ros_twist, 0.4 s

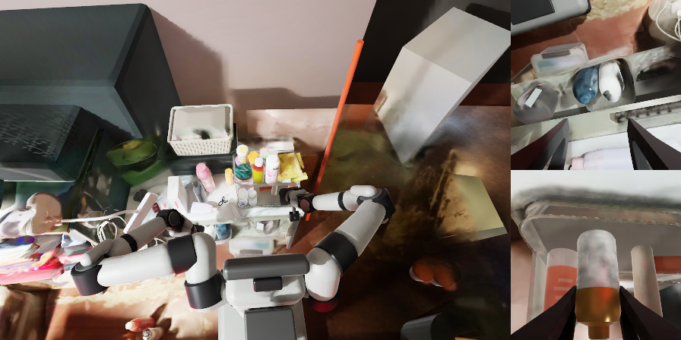R 432 -154 71, 61 5 -79, -9 100 -1, 34. L 250 259 88, 7 -2 -100, 23 97 0, 47. Camera -126 28 1225, 51 -3 -86, -8 -100 -1

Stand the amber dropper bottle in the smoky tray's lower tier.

right_twist: {linear: {x: 0.001, y: 0.000, z: -0.019}, angular: {x: 0.00, y: 0.00, z: 0.00}}
right_gripper: {position: 0.028}
left_twist: {linear: {x: 0.000, y: 0.000, z: 0.000}, angular: {x: 0.00, y: 0.00, z: 0.00}}
left_gripper: {position: 0.048}
